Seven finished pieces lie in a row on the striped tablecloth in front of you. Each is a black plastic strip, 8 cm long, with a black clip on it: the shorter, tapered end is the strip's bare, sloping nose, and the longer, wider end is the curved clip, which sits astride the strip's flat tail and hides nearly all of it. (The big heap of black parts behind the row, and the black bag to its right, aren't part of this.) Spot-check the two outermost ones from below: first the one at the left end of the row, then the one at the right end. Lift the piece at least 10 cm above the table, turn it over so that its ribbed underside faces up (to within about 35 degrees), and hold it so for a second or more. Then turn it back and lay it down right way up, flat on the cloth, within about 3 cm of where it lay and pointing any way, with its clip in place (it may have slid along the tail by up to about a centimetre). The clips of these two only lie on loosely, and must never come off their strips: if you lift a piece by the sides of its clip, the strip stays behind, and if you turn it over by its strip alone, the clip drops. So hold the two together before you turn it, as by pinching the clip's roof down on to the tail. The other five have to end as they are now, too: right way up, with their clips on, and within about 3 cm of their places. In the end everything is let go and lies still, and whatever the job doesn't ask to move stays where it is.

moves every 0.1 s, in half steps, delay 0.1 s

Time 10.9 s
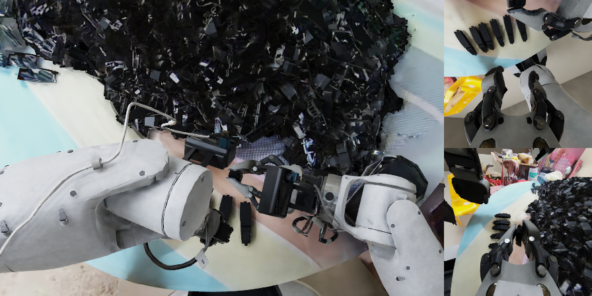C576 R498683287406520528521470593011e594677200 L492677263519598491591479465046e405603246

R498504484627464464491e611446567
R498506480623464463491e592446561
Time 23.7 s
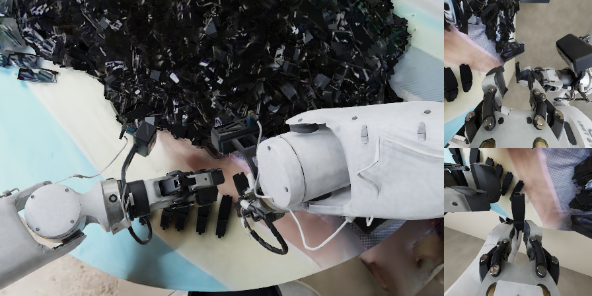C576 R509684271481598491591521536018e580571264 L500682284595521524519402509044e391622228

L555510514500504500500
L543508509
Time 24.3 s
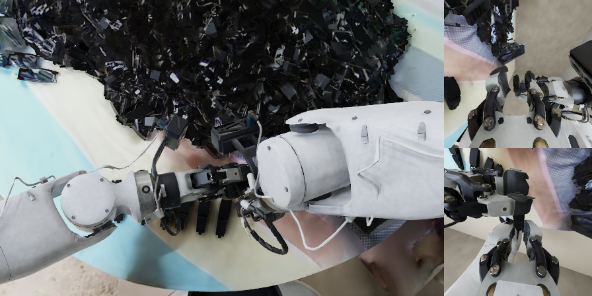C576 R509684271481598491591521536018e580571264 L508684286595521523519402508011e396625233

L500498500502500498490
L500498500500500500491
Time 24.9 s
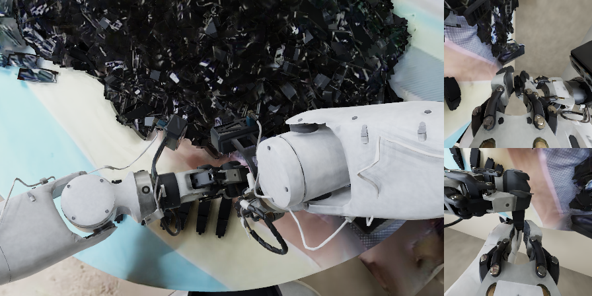C576 R509684271481598491591521536031e580571264 L508684286595520523519402508010e396626233

R502498496500500500524
R503494492500500500506
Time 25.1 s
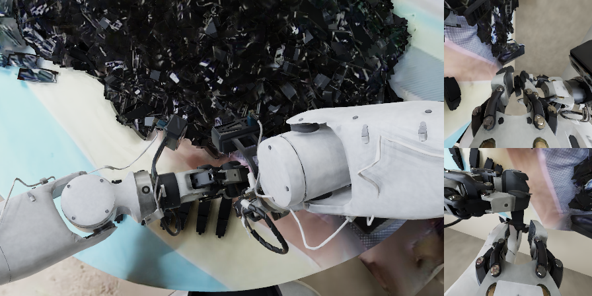C576 R510684271481598491591521536046e580571263 L508684286595520523519402508010e396626233

R512482479 L500500500525506507491
R520472468 L500500500551510512491
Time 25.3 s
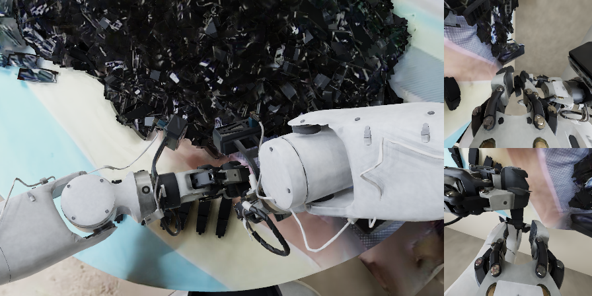C576 R511683270481598491591521535046e582570262 L508684286595521523521402500010e396625233

R520472466 L500500500576516519491
R517474470 L502500496594522523491
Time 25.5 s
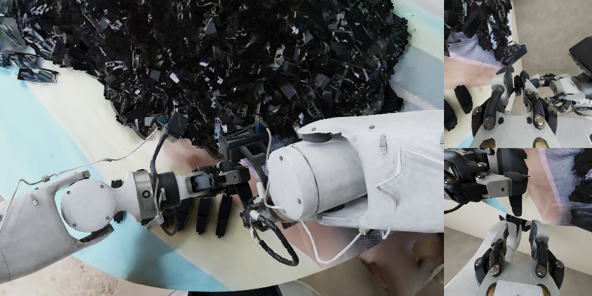C576 R514679265481598491591521535046e585567260 L508684286595521523528412462010e396625233

R508484483 L502498498602522523491e497514490
R500492496 L502500500596520523491e496520483
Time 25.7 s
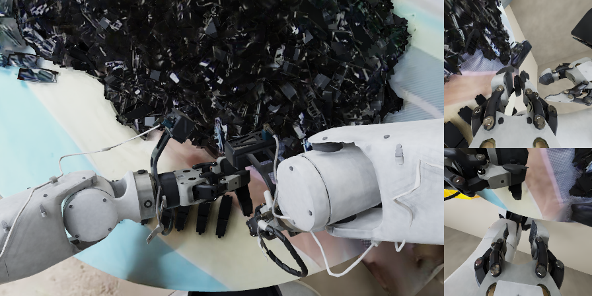C576 R514678264481598491591521536046e586567259 L508684286595521523531428438010e396625233

L500498502563512513491
L500496500567514515491
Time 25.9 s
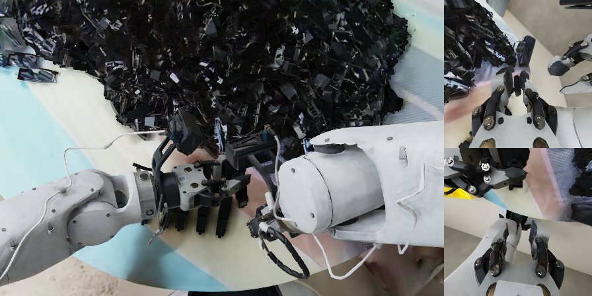C576 R514678264481598491591521536046e587567259 L508684286595521523530455416010e395627231

L500500498594520523491
L502496500606524524491
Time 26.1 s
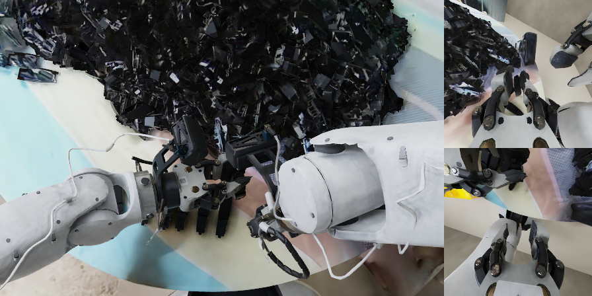C576 R514678264481598491591521536046e587566259 L508684286595521523527482405010e395627231

L500500500606522526491e497510492
L502500498604522526491e497512492
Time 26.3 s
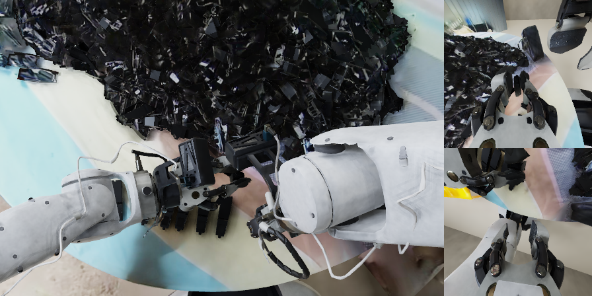C576 R514678264481598491591521536046e587566259 L508684287595521523518525405010e395627231

L500498498602522523491
L500498498600524523491
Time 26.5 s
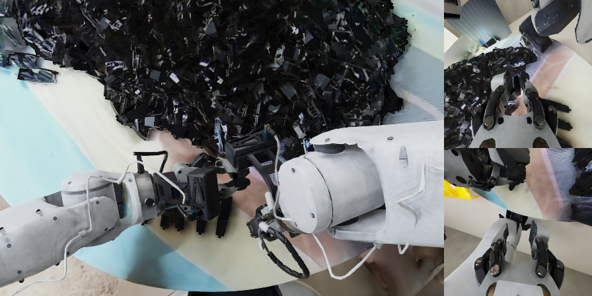C576 R514678264481598491591521536046e587566259 L508683287595521524504568427010e395627231

L500500496596522523491
L502502496576518519491
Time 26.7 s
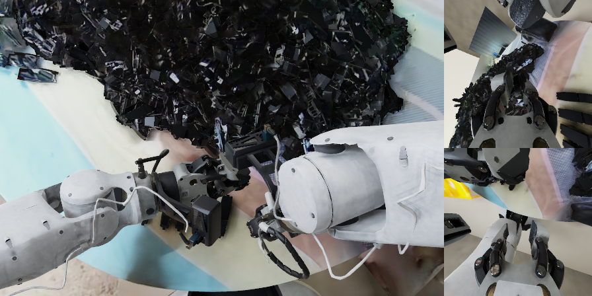C576 R514678264481598491591521536046e587566259 L508683287595520524493588454010e395626231

L502504496559514517491
L502502498531508509491e498506496
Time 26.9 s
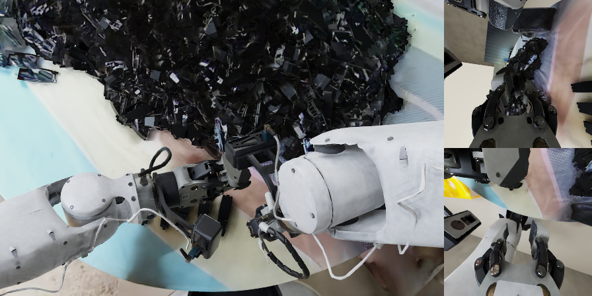C576 R514678264481598491591521536046e587566259 L508684287595521523486595471010e395626232

L502500496506502501491e499508494
L500500498
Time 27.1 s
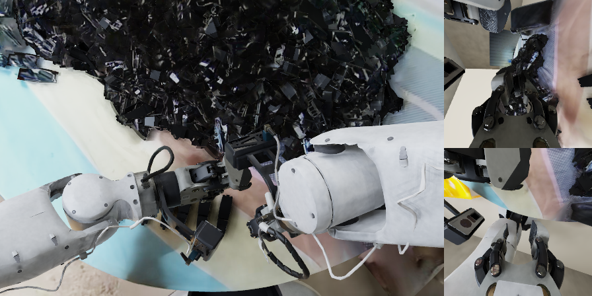C576 R514678264481598491591521536046e587566259 L508683287595520524486595472010e395626232

L500502496
L498504496
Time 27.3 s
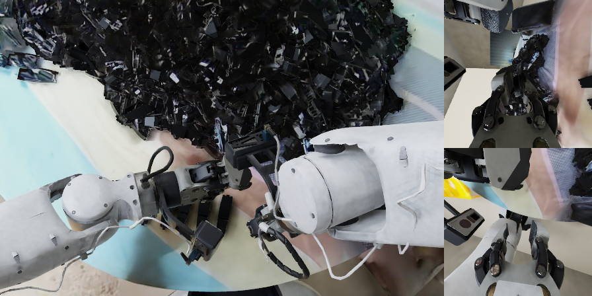C576 R514678264481598491591521536046e587566259 L508683287595520524487595472010e395627231

L498504496
L500504498
L500504496
L500504496
L500504496
L500504496
L500504496
hold
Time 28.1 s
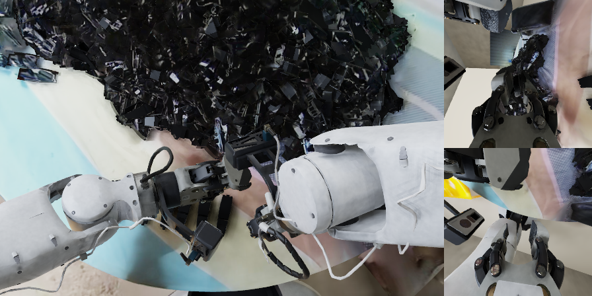C576 R514678264481598491591521536046e587566259 L508684286595520523487595472010e395627231

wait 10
L500500500476494495491
L500500500453490489491
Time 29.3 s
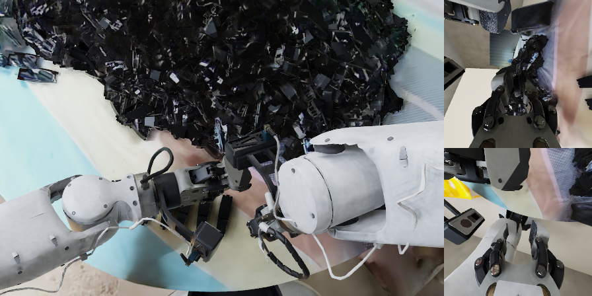C576 R514678264481598491591521536046e587566259 L508684286595521523490591460010e395627231

L500496500428486482491
L498498504410480478491
